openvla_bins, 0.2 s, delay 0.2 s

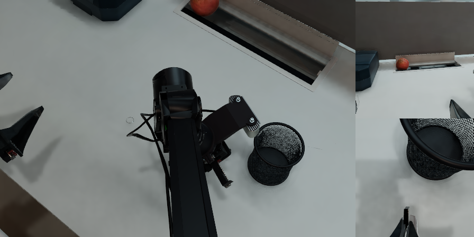R 79 66 765, 48 29 83, 41 76 -50, 6. L -261 -39 681, 72 -63 28, 69 64 -34, 88. Camera 761, 0 -50 -87

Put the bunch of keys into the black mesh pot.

147 113 103 120 129 107 0 128 128 128 128 128 128 255
